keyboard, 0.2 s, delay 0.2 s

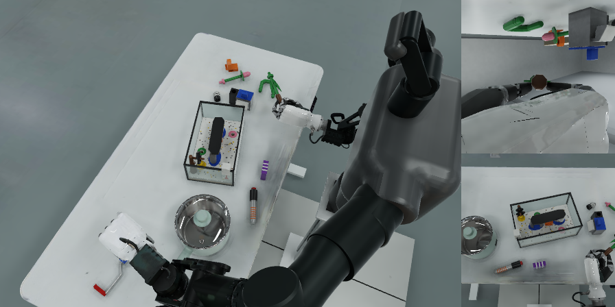R 178 903 751, -37 23 90, -93 -5 -37, 16, tips -30 104 191, -31 157 203, -32 117 142, -51 122 141, -69 129 139. L -240 801 258, -10 90 42, -76 -34 55, 44, tips 11 92 200, 12 165 210, 20 115 147, 38 118 146, 56 125 146. Camera 1002, 0 86 51, 100 0 0

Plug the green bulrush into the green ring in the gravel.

R> a5 r5 s2 i1 q1 x16 L> z5
